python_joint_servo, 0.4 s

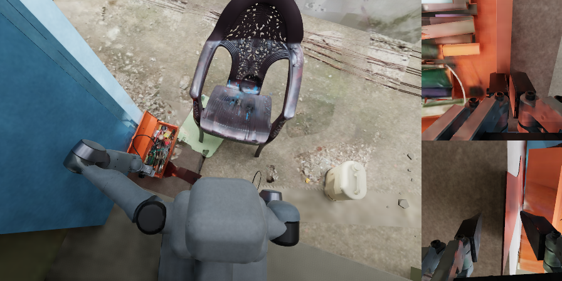R joints -50 79 -58 35 -73 5 48, 207 143 -214, 26 93 -25, 8 24 97, 42. L joints 154 31 -43 -90 -18 5 14, 217 462 -136, -7 1 -100, -97 23 7, 4. Camera 55 28 1239, 29 2 -96, 5 -100 0
right.servo_j([-0.881, 1.376, -1.019, 0.617, -1.275, 0.079, 0.842])
right.gripper.move(0.042)
left.servo_j([2.690, 0.540, -0.751, -1.577, -0.313, 0.090, 0.253])
left.gripper.move(0.004)

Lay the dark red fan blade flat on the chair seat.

right.servo_j([-0.879, 1.435, -1.017, 0.503, -1.281, 0.091, 0.961])
right.gripper.move(0.000)
left.gripper.move(0.000)
